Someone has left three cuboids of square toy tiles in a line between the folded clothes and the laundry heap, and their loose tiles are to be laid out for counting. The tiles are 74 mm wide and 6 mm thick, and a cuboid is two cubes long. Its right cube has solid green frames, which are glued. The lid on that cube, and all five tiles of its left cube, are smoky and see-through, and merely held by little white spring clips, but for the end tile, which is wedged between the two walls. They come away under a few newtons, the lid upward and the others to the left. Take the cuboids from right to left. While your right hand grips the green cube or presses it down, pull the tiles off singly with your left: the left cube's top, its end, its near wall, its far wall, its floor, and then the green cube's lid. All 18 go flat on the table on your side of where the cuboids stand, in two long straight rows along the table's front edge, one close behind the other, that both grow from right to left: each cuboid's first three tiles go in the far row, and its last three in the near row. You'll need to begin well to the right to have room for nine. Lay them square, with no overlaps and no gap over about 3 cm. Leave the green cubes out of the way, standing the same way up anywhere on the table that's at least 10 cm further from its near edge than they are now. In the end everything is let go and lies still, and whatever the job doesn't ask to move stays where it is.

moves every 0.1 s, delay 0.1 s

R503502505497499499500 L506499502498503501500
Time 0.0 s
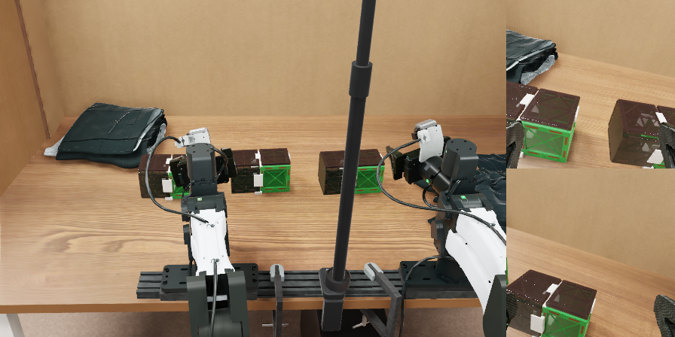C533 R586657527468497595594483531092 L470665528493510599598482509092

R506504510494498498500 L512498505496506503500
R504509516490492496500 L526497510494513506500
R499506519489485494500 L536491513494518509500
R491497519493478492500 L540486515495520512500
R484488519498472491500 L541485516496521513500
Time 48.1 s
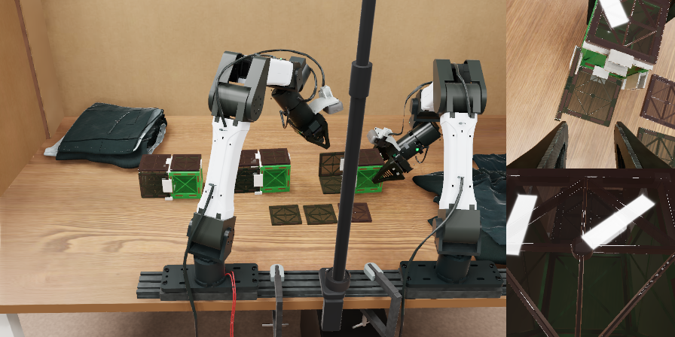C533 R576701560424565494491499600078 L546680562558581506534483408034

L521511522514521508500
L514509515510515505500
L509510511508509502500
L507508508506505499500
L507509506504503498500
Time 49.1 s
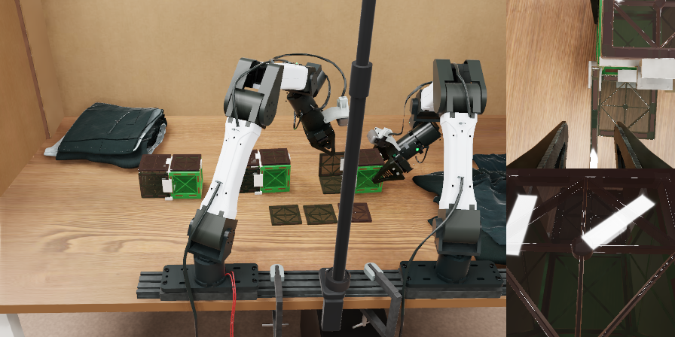C533 R576701560424565494491499600078 L551689569549587505510500400034

L506512500
L506510500
L505507500
L506504500
L506503500
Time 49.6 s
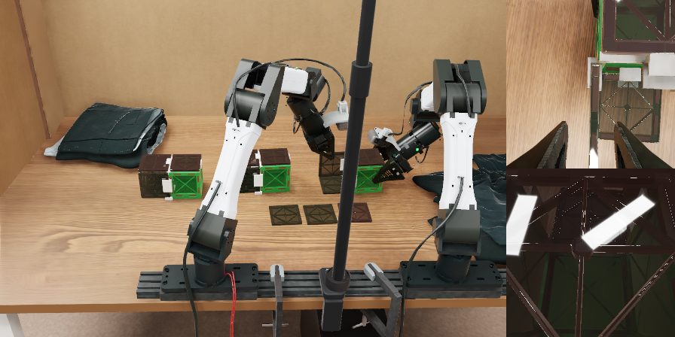C533 R576701560424565494491499600078 L551692569549587505510500400034

L506503500
L506503500
L505503499
L504502499
L503500499
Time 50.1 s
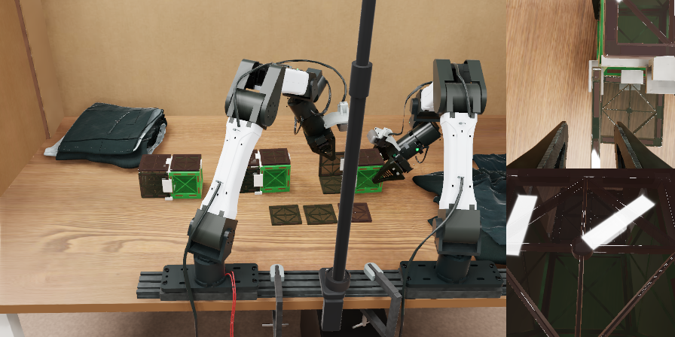C533 R576701560424565494491499600078 L552693569549587505510501400034

L502499499
L502498500
hold
hold
hold
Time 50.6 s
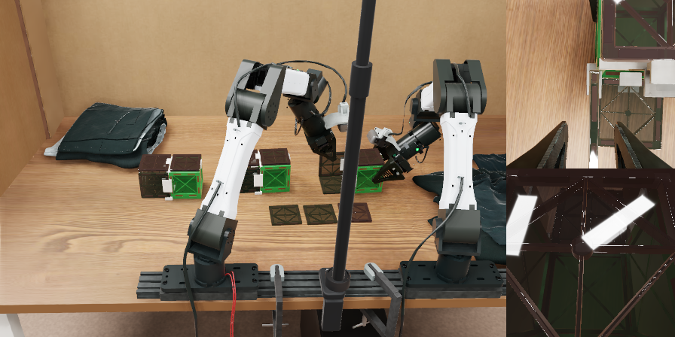C533 R576701560424565494491499600078 L553693569550587504509500400034

hold
L500499500500500500466
L501499500501502500466
L500499500501502500489
L500499500501502501494
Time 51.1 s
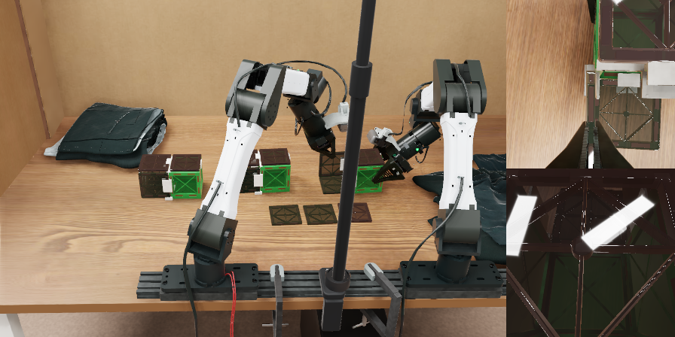C533 R576701560425565494491499600078 L553693568550586504509499400006

L500499500501502501495
L500499500501502500495
L495497501
L489494501
L484492501
L482489501
L478487501
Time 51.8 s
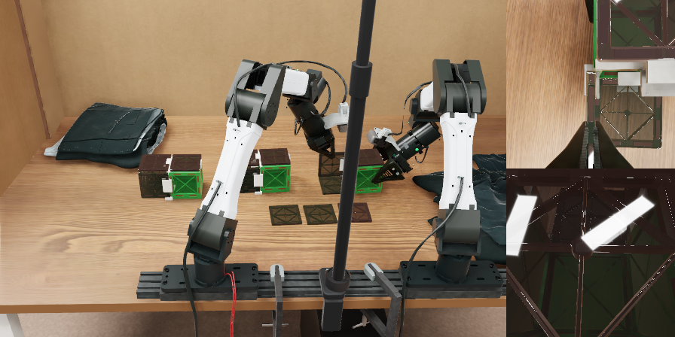C533 R576701559425565493491499600078 L552693568550587503506500400006

R502500501 L476485501
R503500502 L477485502
R504501502 L475479501501497501494
R504502502 L472474500501497502494
R505503502 L474475501501496502494
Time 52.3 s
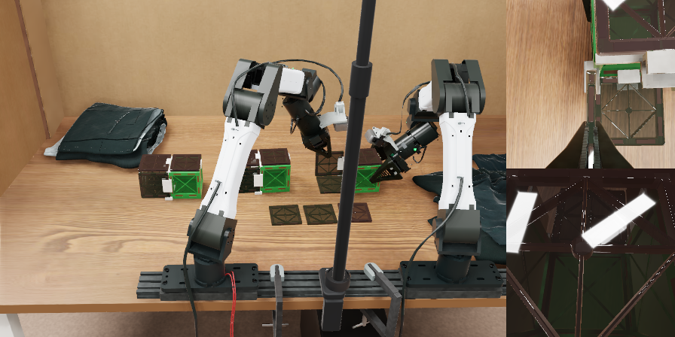C533 R574700559423564492490500599078 L549692568551586501504499400006

R505503502 L480478503502497501494
R505503502 L485480503503497500494
R505503502 L486480503503497500494
R505503502 L486480503502496500494
R505503502 L485480503502496500494
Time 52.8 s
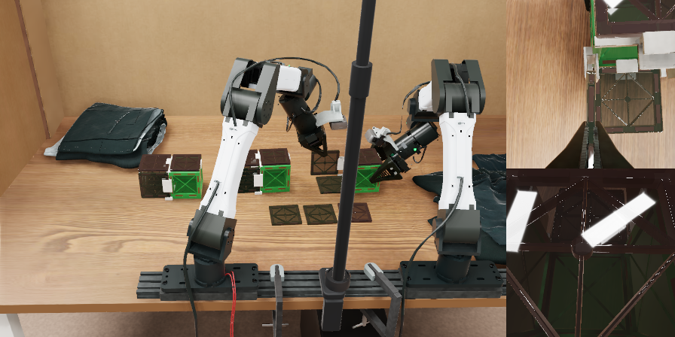C533 R574700559423564492490500599078 L547691568550587500504498400006

R504503501 L488482503502497500494
R496500497 L498489505504499499494
R492500496 L503499501
R493500497 L503504500
R494500498 L502504499
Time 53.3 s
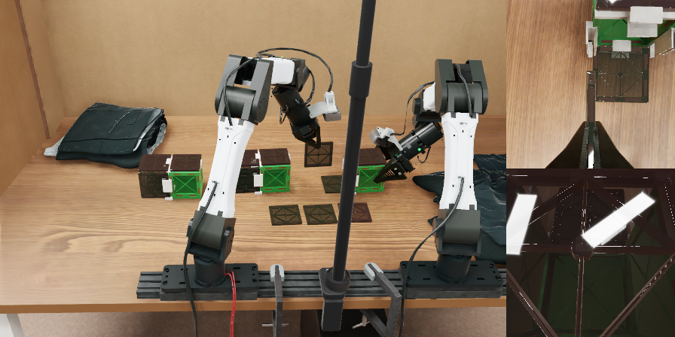C533 R578701560425565495492498600078 L543685568550587503507500400006

R494500498 L502504499
R495500498 L502503499
R497500499 L502502500
L501502500
L501502500
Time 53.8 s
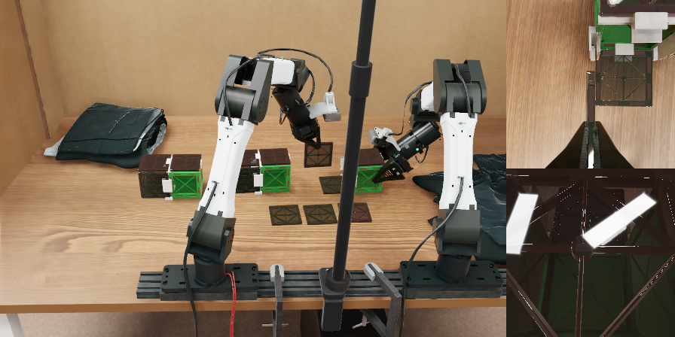C533 R576701560425566494491498600078 L542685568550587504507500400006

L501502500
L501502500
L501502500
L496493499499497498494
L492484499498494497494
L487474489495489494494
L483464479493484491494
L485466483494486491494
L492470479493485489494
L498478470490483488494
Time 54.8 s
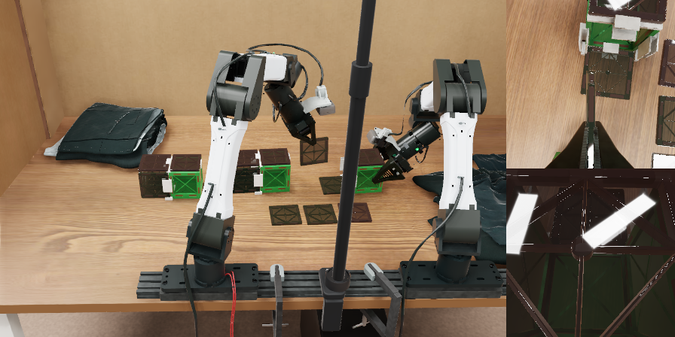C533 R576701560425566494491499600078 L539679563553585505519495402006

L498485473490486491494
L503484471490484490494
L508487467490482488494
L510491457487479487494
L515492453485478486494
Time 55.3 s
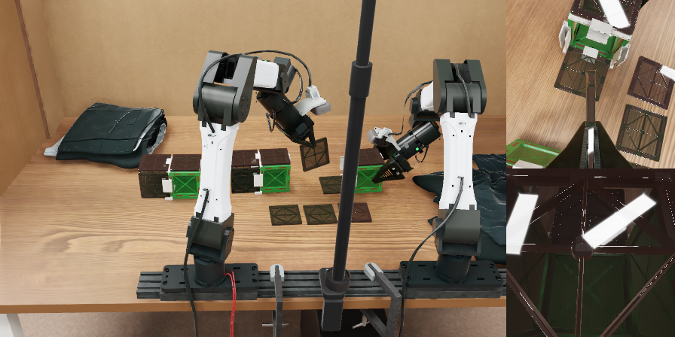C533 R576701560425566494491498600078 L538676552561579511537484409006

L517495453484477486494
L516499455483477486494
L516503456482476487494
L515506458482475488494
L514509461481474489494
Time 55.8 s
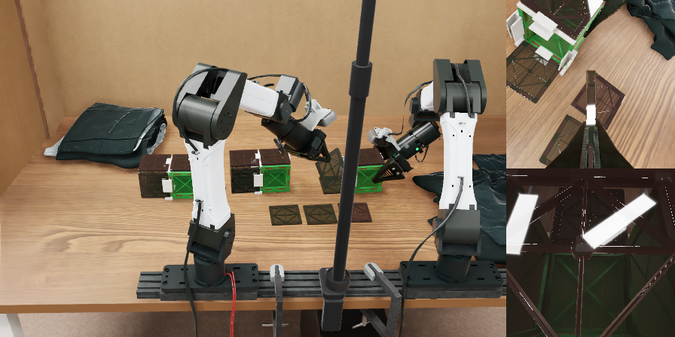C533 R576701560425566494491498600078 L546675534571568518553465423006

L512512463481474490494
L511515466482473490494
L511517467482472490494
L510519473482471491494
L508519478483469491494
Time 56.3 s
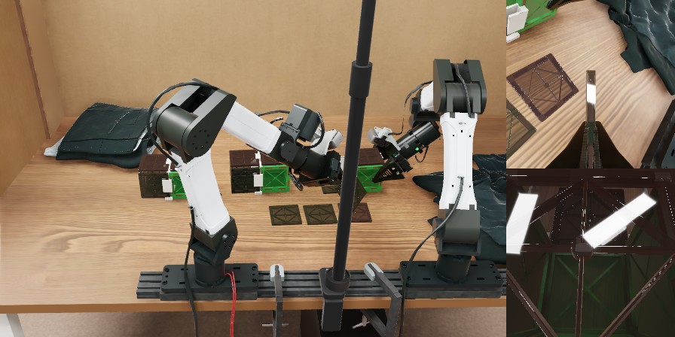C533 R576701560425565494491498600078 L554680516576560525562444445006

L506521484484468490494
L505522487485468490494
R506500500 L502527492485467490494
R511500500 L499533495486469492494
R511501500 L494528501489474495494
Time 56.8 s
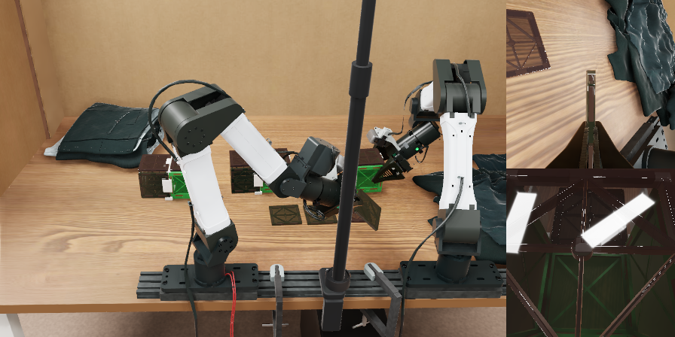C533 R576701560424565493491500600078 L561687506576553537563427474006

R512501502 L492524505492480498494
R510501501 L493520507495484498494
R509501501 L494520505496488499494
R508501500 L493520502496490500494
R508501500 L494517502497492500494
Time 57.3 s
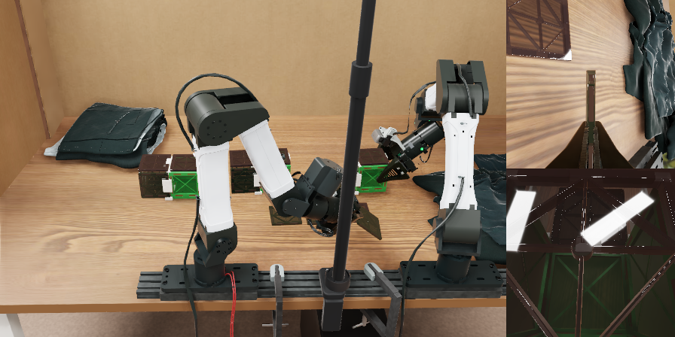C533 R579701560424565493491500600078 L561694505571552547562422493006

R507501500 L495515502498493500494
R507502501 L495515501498493501494
R507502501 L495515501499494501494
R507502500 L495513501499494501494
R506502500 L494511502499495502494
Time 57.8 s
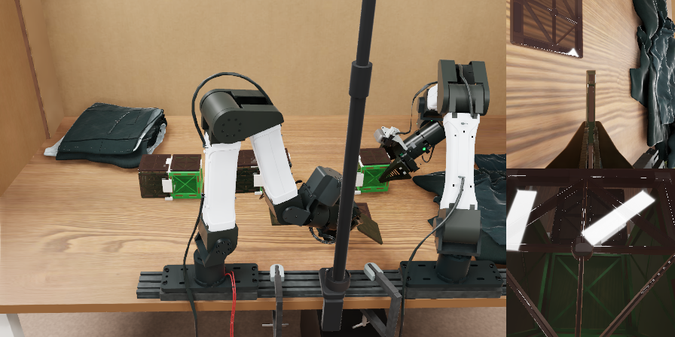C533 R580701560424564493491499600078 L561698505570552549560420499006

R505501500 L494508502499496502494
R505502500 L495506502500497501494
R505502499 L495506502500497502494
R505502499 L495507502500497502494
R504502499 L495506502500497502494
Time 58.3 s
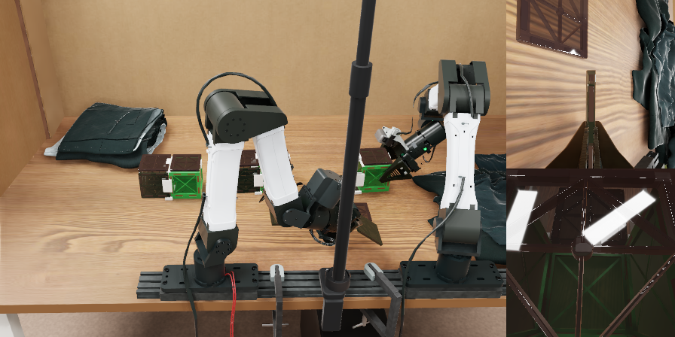C533 R581701560424564494491499600078 L561699505569552550560420501006

R502502499 L496506501500498502494
R501502499 L497503501
L498502500
hold
hold
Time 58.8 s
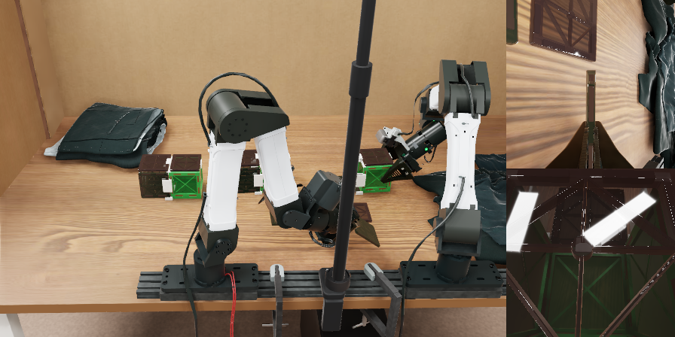C533 R582701560424565494491498600078 L560700505568553551561421502006

hold
hold
L500500500500500500529
L499501500500500501529
L493513499500500502520
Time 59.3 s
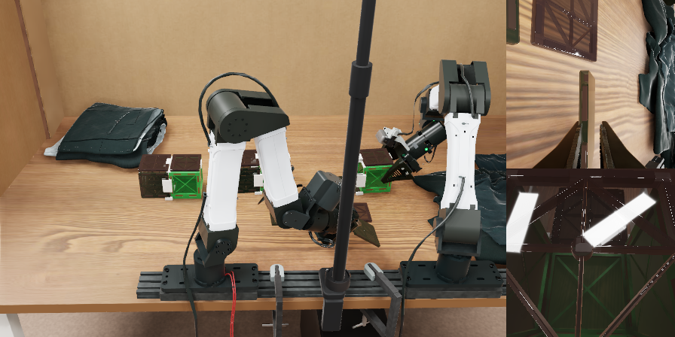C533 R582701560425565494490499600078 L560700505567553551561421502024

L486526499499500504500
L486525498499500505500
L485511500500500502500
L481500501501500500500
L491476504503501494500
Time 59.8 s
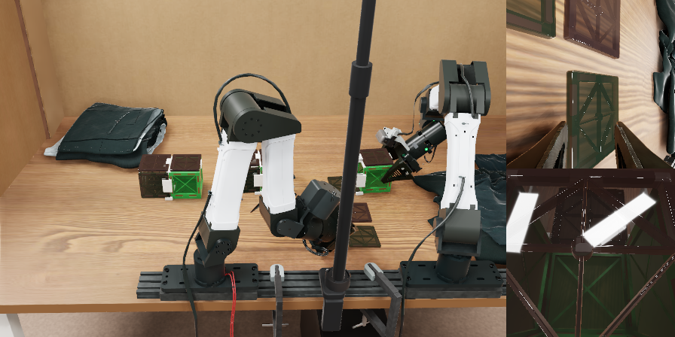C533 R582701560425565494490499600078 L556705504567553552561421502034

L504452507505501488500
L505455520505501493500
L496474532504499502500
L496487528503500504500
L508485519507510503500
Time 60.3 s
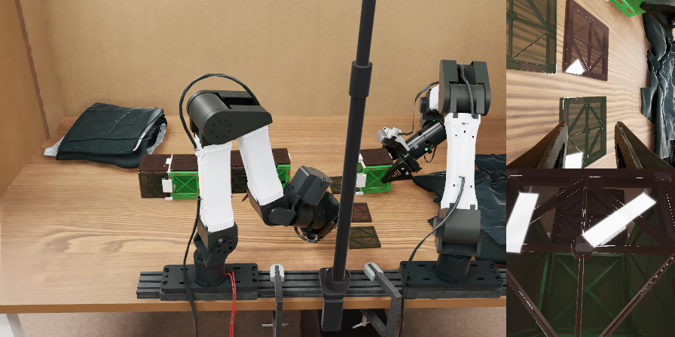C533 R582701560425565494490499600078 L550699510564553556561421504034

L515484513510518505500
L517484517512523507540
L518484520514526508540
L518484523515528509536
L518487523516530510518
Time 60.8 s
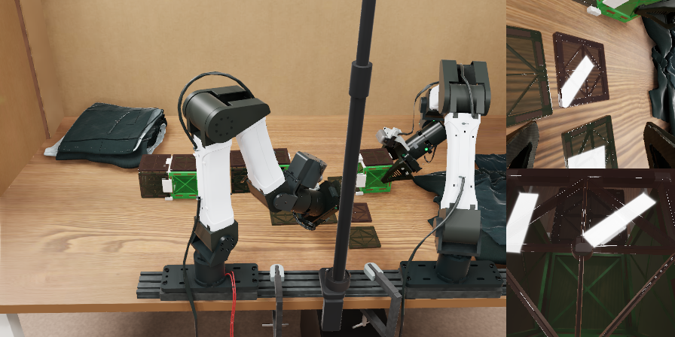C533 R582701560425565494490499600078 L551697518567555549569429487078

L518487525517530509509
L518485526517530508500
L517485527517530508500
L516484529518530507500
L516484530519530506500
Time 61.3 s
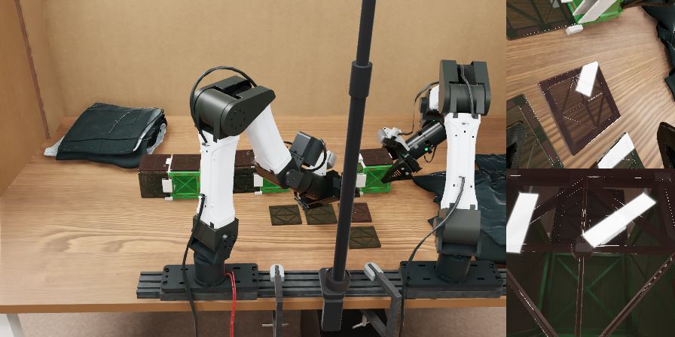C533 R582701560425565494490499600078 L555697528571561536571444457091

L515485530519530506500
L514485530519530506500
L514485532520530506500
L513485533520529505500
L513486534520529505500
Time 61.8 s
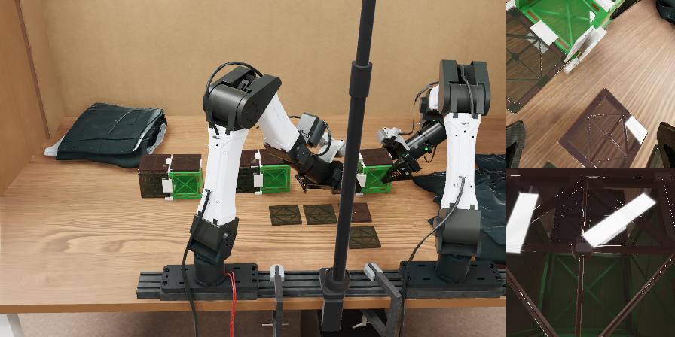C533 R582701560425565494490499600078 L558698538571566523560460431091

L511487533520529505500
L510488533520529505500
L509490532520528505500
L508492532519528505500
L507501529518526504500
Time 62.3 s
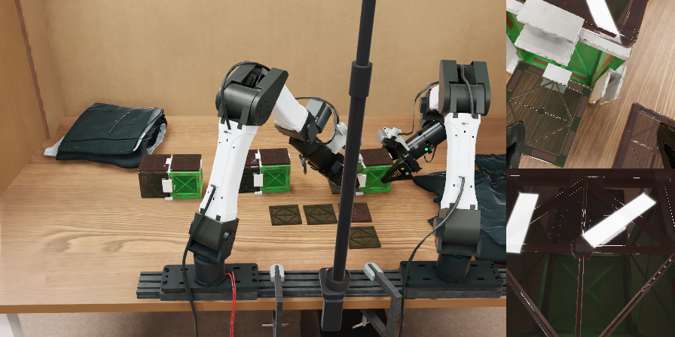C533 R582701560425565494490499600078 L561699550566574511536481408091

L506506526516524503500
L503510520513520502500
L503504516510515500500
L502500513508510498500
L502499512506506497500
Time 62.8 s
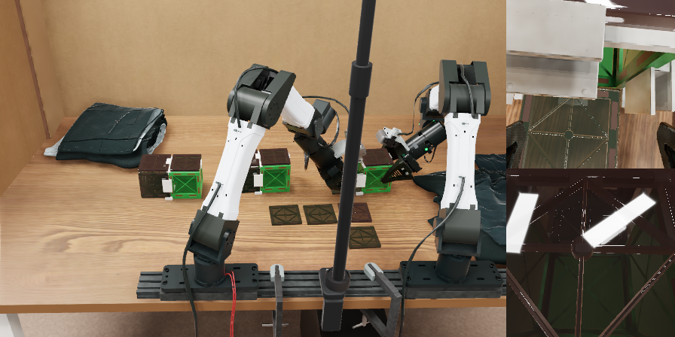C533 R582701560425565494490499600078 L562705555562578505514495401091

L502500511504504497500
L502501511503503497500
L501502510502502497500
L500505509501502497500
L500507508
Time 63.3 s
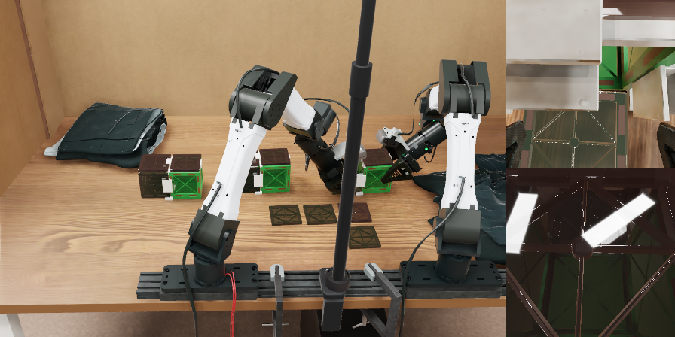C533 R582701560425565494491499600078 L563707556562578506509500400091

L499508507
L498507506
L497507505
L497507504
L497507504
L497507504
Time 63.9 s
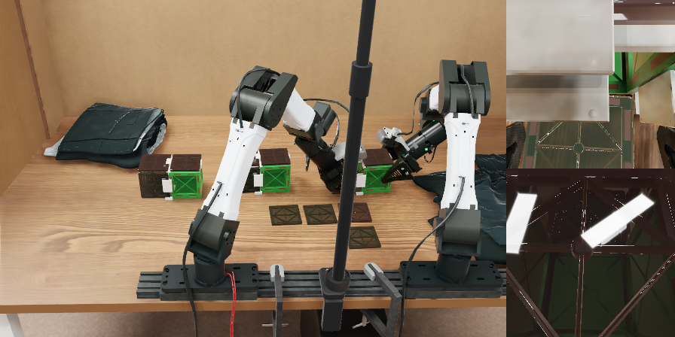C533 R582701560425565494491499600078 L563707557564577506508501400091

L497507504
L500500500
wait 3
L497498501
L495496502
L492497503
L490498504
